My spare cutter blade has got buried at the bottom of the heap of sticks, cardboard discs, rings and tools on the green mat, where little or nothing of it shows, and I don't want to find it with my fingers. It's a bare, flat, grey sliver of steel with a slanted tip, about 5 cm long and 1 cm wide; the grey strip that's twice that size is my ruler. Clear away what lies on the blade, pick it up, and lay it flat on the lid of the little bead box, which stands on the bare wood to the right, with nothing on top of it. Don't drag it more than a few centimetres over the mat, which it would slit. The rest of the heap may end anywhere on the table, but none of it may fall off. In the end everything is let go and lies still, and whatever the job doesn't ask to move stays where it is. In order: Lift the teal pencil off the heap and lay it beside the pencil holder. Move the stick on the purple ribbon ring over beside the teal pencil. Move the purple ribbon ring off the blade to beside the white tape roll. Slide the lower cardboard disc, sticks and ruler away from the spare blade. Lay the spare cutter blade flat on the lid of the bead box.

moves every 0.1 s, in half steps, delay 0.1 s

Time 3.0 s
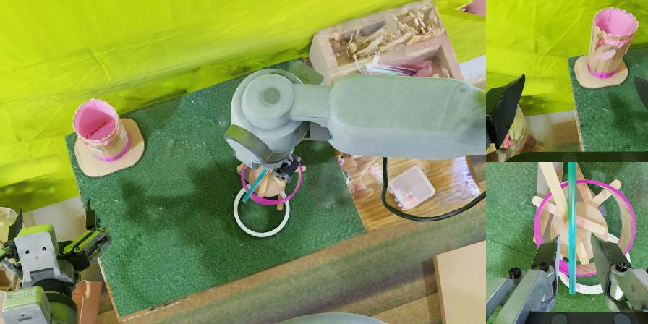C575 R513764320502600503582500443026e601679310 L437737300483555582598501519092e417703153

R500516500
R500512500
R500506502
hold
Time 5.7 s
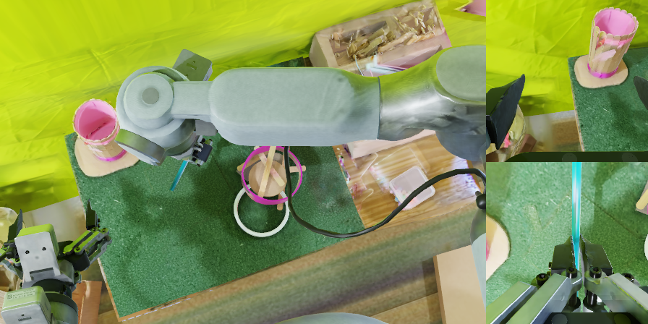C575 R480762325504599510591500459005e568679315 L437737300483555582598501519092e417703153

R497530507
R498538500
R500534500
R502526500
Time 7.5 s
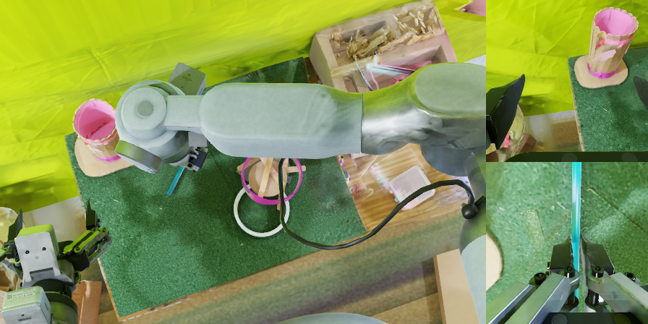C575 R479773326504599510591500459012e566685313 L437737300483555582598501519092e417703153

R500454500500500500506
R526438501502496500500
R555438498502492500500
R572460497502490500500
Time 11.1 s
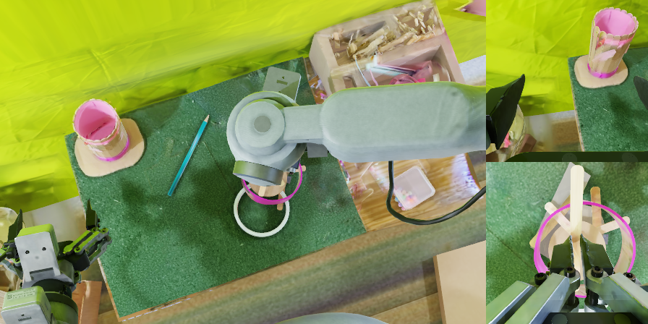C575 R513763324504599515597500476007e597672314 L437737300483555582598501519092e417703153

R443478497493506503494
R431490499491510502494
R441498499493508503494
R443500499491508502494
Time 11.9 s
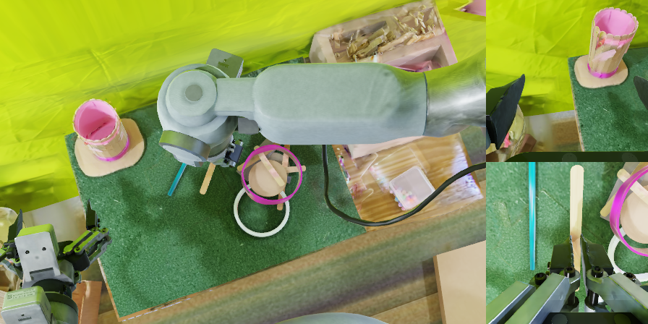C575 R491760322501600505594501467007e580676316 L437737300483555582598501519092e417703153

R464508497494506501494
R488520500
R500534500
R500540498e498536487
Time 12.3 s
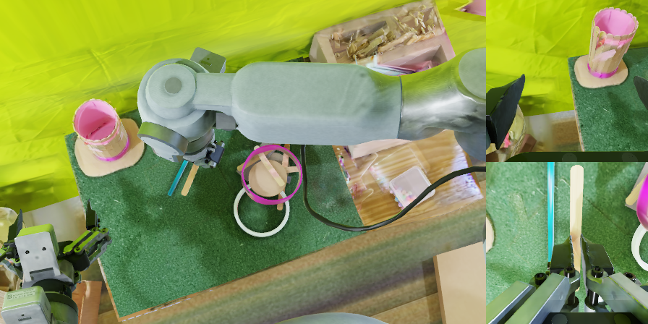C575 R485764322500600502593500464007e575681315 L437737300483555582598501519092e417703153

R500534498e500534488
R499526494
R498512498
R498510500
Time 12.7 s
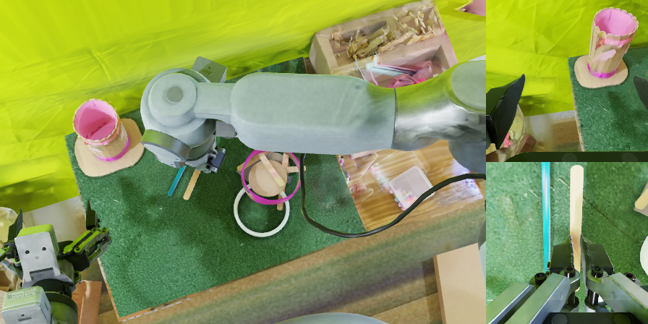C575 R485769322501600502593500464007e574685313 L437737300483555582598501519092e417703153

R498514500
R500518498
R500518498
R500516498
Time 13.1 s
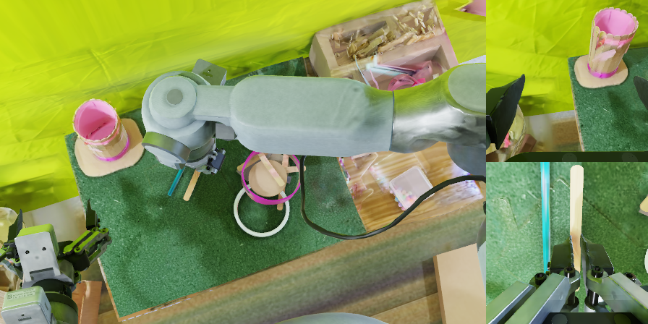C575 R485772322501600502593500464007e574686313 L437737300483555582598501519092e417703153

R500512498
R500506498
hold
hold
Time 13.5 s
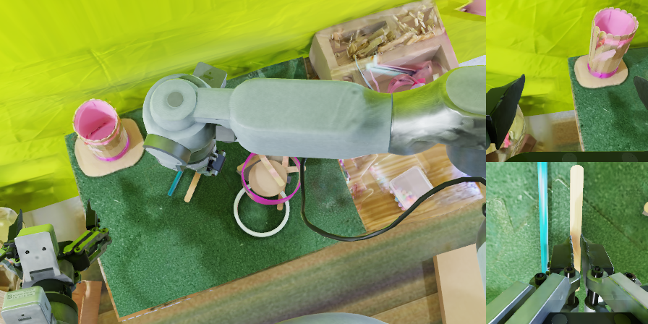C575 R485773322501600502593500464007e574686313 L437737300483555582598501519092e417703153

hold
R500500500500500500518
R500498500500500500518
R500472500500500500515
R502444500500500500506
R527442499500496502500
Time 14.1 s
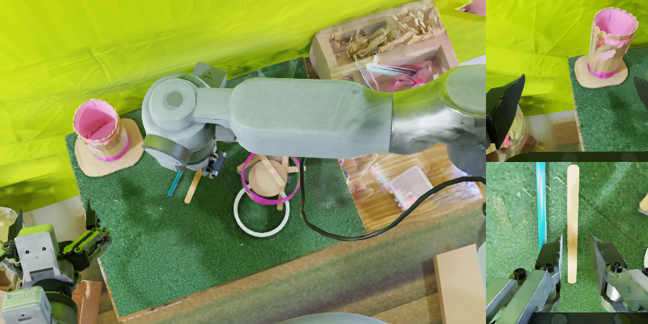C575 R485771321501600502593499464023e575686313 L437737300483555582598501519092e417703153

R554456496500494502500
R567470490500492500500
R565478490500492502500
R569488489498492502500
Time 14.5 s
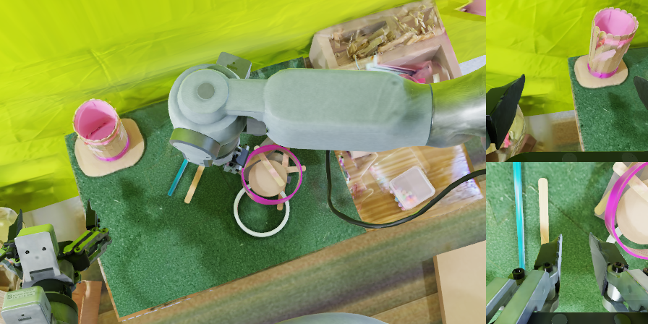C575 R495763321501600502595500468024e585682314 L437737300483555582598501519092e417703153

R574494488498492500500
R547496489498494500500
R549496489500494502500
R561496487500492502500
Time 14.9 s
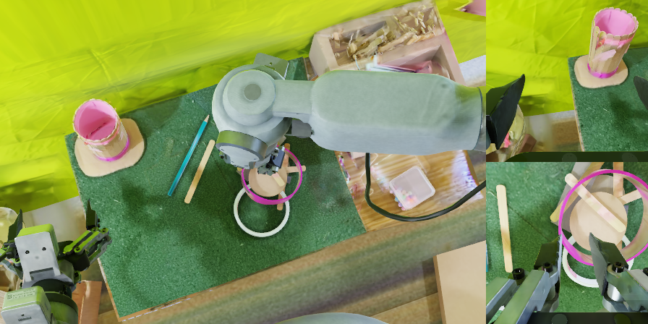C575 R508762319500600501596501473024e599679311 L437737300483555582598501519092e417703153

R576496486498492500500
R549496489498494500500
R540506491498496500500
R538512491500494500500
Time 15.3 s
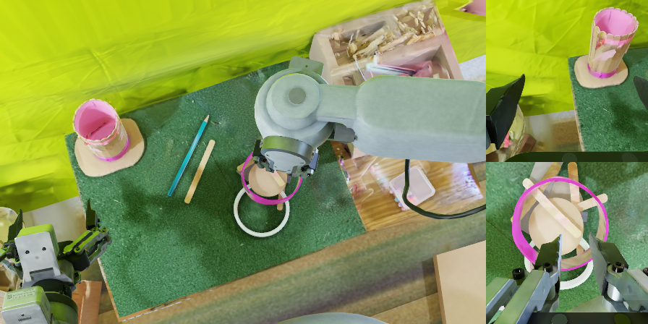C575 R519762317500600501598501478024e609677307 L437737300483555582598501519092e417703153

R542514492
R532510492498496500500
R522506494
R511512496
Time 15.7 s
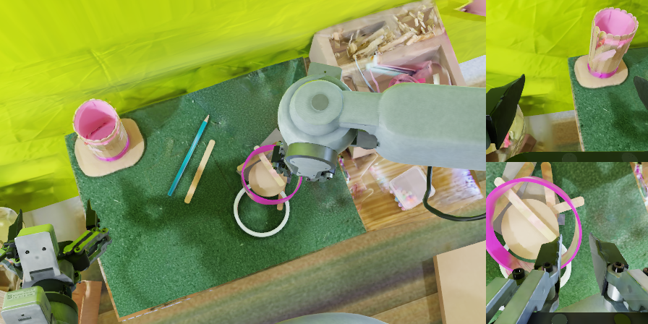C575 R526764316500600500598500481024e614677305 L437737300483555582598501519092e417703153

R503516496
R502516498e500494502
R500514500e500492502
R502512500
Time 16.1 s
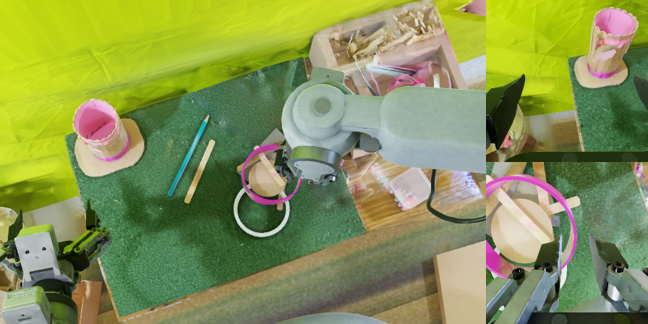C575 R526767316500600500598500481024e615677305 L437737300483555582598501519092e417703153

R502514500
R500510500
R500506500
hold
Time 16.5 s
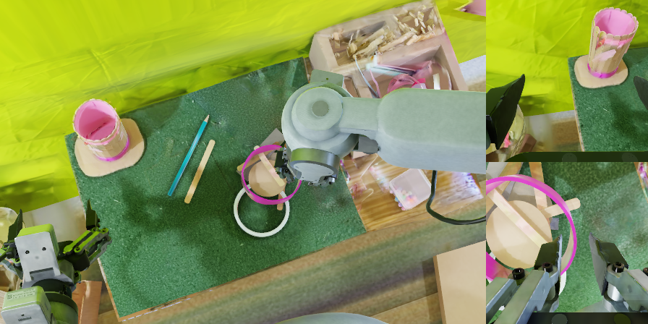C575 R526769316500600500598500481024e615677305 L437737300483555582598501519092e417703153

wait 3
R500500500500500500494
R500500500500500500494
R500500500500500500489
R500500500500500500489
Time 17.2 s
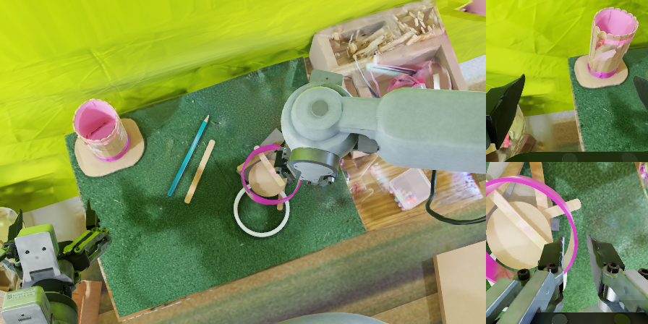C575 R526769316500600500598500481017e614677305 L437737300483555582598501519092e417703153

R500500500500500500491
R500500500500500500493
R500500500500500500495
R500500500500500500495
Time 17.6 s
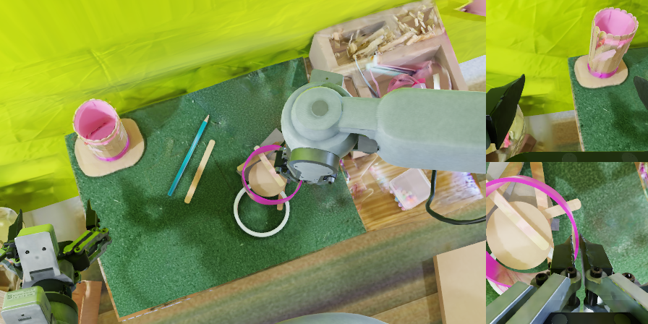C575 R526769316500600500598500481005e614677305 L437737300483555582598501519092e417703153

hold
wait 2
R500482500500500500504
R500462500
R480460488
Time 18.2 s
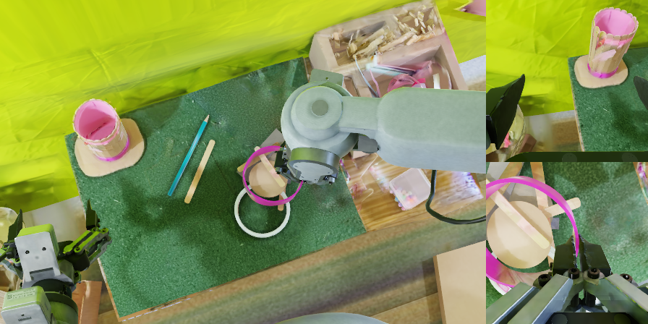C575 R526766316501600499598499481004e613677306 L437737300483555582598501519092e417703153

R459468478504500501500
R442484461
R438492460504498501500
R453498469
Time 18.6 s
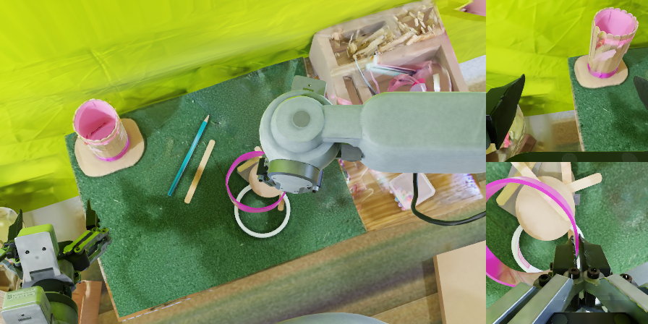C575 R518763311500600502598500480004e608677308 L437737300483555582598501519092e417703153

R453498467504498501500
R446498465
R452498464502498500500
R453498469502500498500e439494519
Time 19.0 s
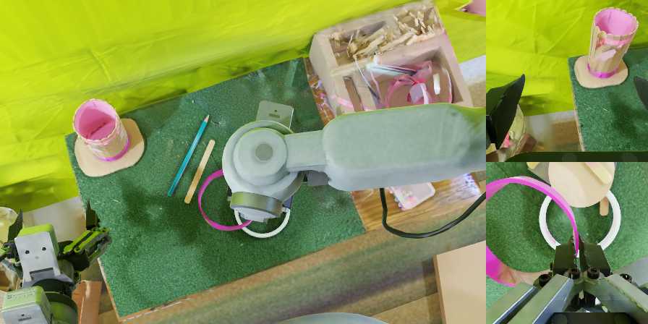C575 R508762304500600504598501481004e597679311 L437737300483555582598501519092e417703153

R447500466e429490521
R451498470504498499500
R458502474
R460504474
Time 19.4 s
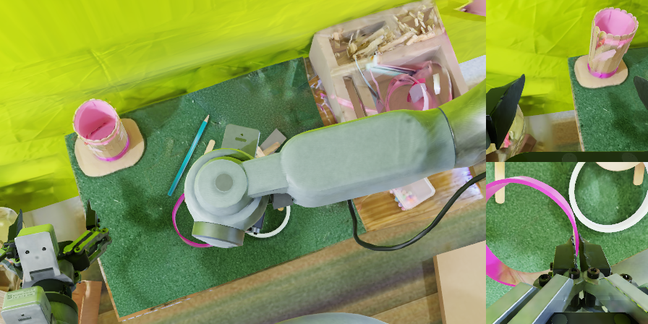C575 R497763297501600506598500481004e584679314 L437737300483555582598501519092e417703153

R464504477502500500500
R480516486
R493524495e485498501
R500526498e491496502
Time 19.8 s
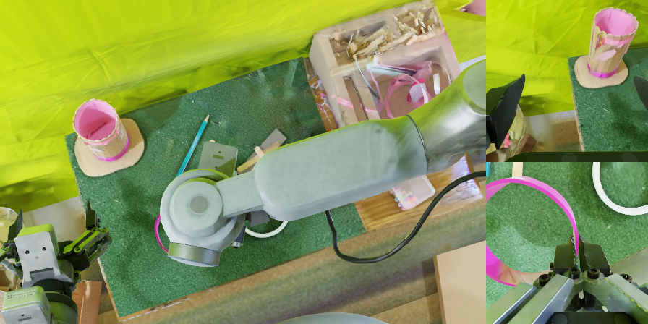C575 R492766293500600507598501481004e578681315 L437737300483555582598501519092e417703153

R502512500
R500510500
R498512502
R500514500
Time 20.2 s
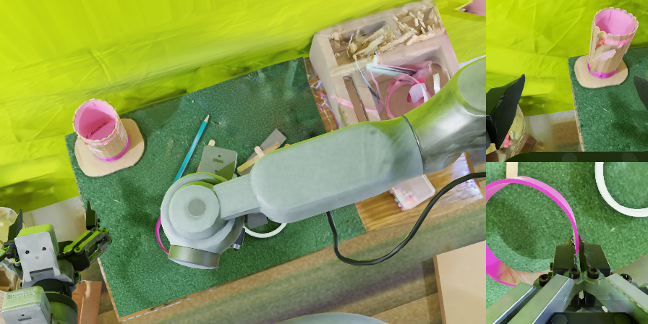C575 R492768294501600507598501481004e577681315 L437737300483555582598501519092e417703153

R500514500
R500516500
R500512500
R500506498
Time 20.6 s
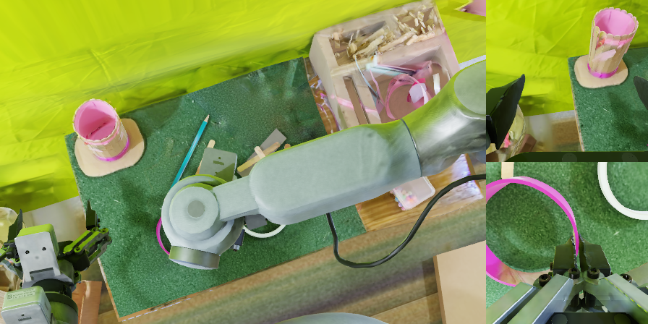C575 R492771294501600507598501481004e577682314 L437737300483555582598501519092e417703153

R500502500
hold
hold
R500498500500500500540
R500498500500500500540
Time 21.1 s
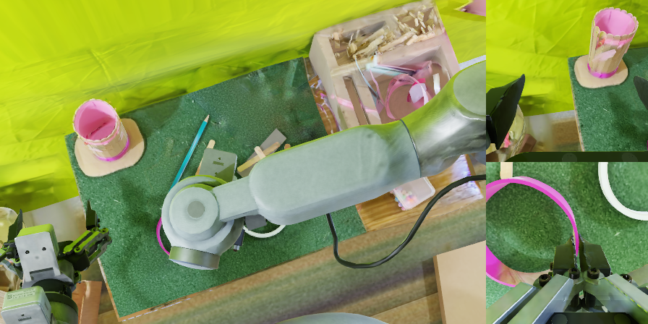C575 R492771294501600507598501481010e578682314 L437737300483555582598501519092e417703153

R508480510500504500540
R516464521498508500540
R528472544498516502540
R538490556498522502535
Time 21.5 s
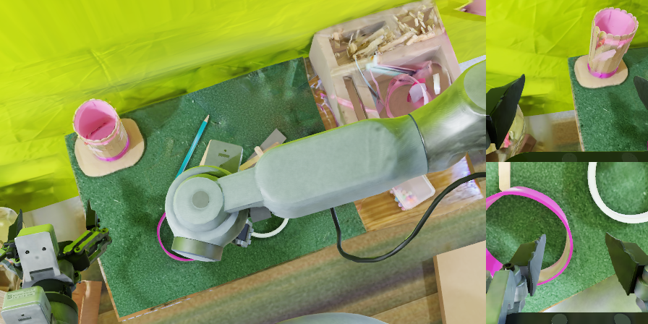C575 R495767298501600506597501475067e582680314 L437737300483555582598501519092e417703153

R548500560498524502520
R546500560496524501508
R546500560496524501500e558512483
R540500558498522502500e550516481
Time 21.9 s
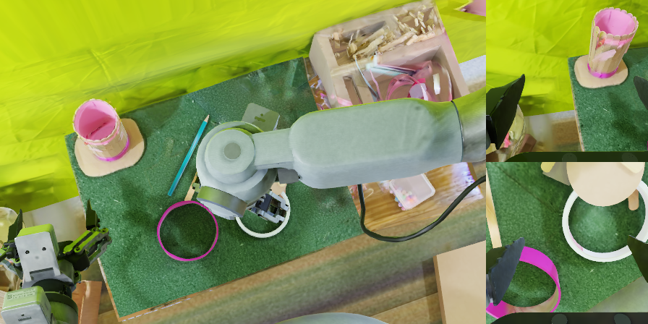C575 R503767308501600504592500462087e591679313 L437737300483555582598501519092e417703153

R528502536498514502500
R521500528498512502500
R521500526498512502500
R523500531498512502500
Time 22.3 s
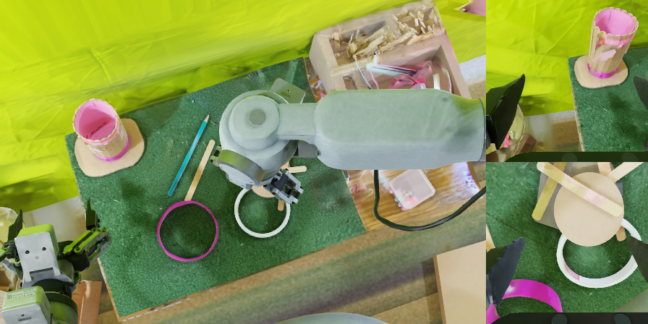C575 R509768315500600502588501452087e598681311 L437737300483555582598501519092e417703153

R518500524498508502500
R513500519498508500500e512512490
R510498514500506500500e510514492
R508498514500506502500
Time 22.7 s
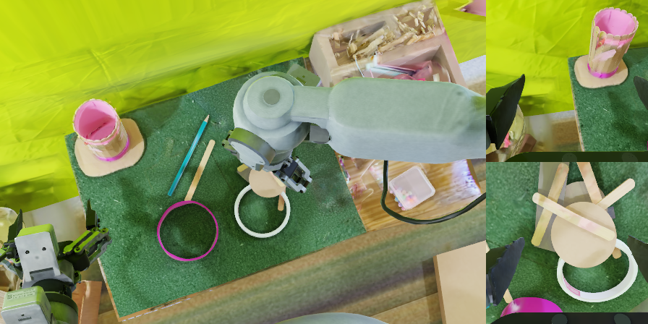C575 R512768320500600501585500447087e601682309 L437737300483555582598501519092e417703153

R510498514
R510500514498506500500
R510500512
R507498507
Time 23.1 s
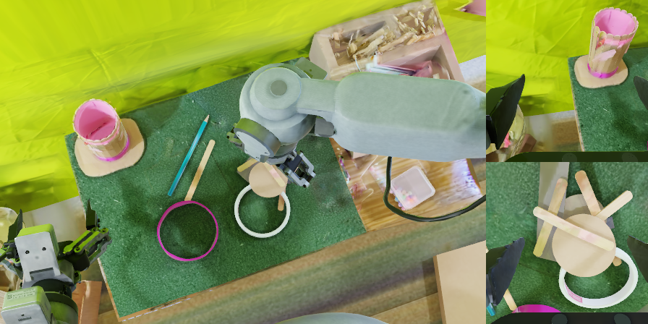C575 R514768323500600501583500444087e603682308 L437737300483555582598501519092e417703153

R504498503
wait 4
R502504500
R502510498
R502512498
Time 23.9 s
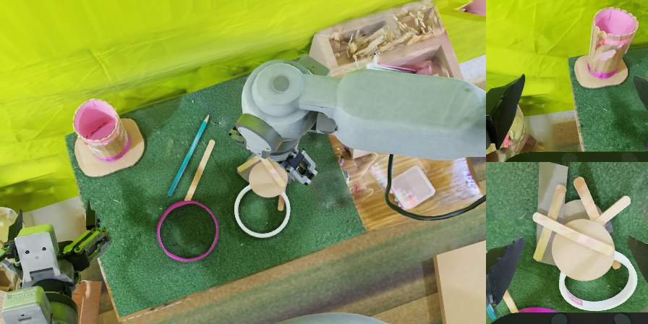C575 R514769323500600500583500444087e603683308 L437737300483555582598501519092e417703153

R502514500
R502514502
R500512500e501518492
R500514500e500520492
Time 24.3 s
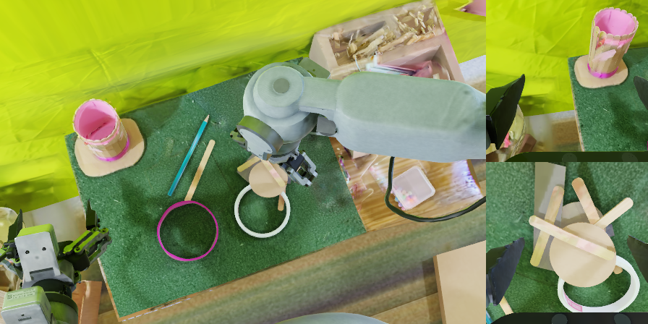C575 R515771323500600500583500444087e603684308 L437737300483555582598501519092e417703153

R496514497
R498512500
R496512501
R498514502
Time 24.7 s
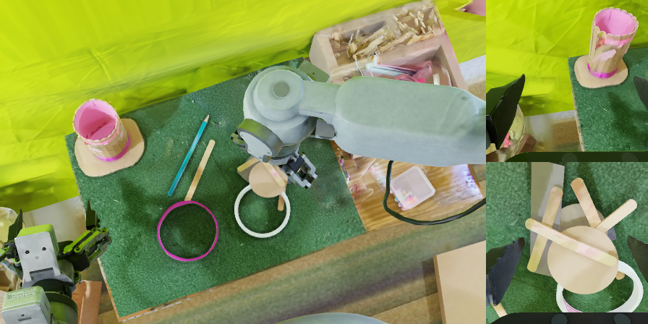C575 R515773323500600500583500444087e603686307 L437737300483555582598501519092e417703153

R498512500
R500512500
R498512500
R498514500
